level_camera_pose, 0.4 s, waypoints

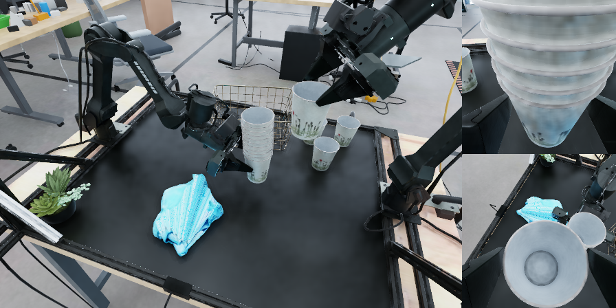R 147 220 413, -67 74 -5, -7 0 100, 74. L 58 471 500, 86 30 -41, -43 0 -90, 65. Camera 593, 0 67 74, 100 0 0
R537555353433574495493500600074 L515618375586530459457500410065

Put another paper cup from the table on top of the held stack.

R518553372433574510515500599072 L515618375586530459457500409061
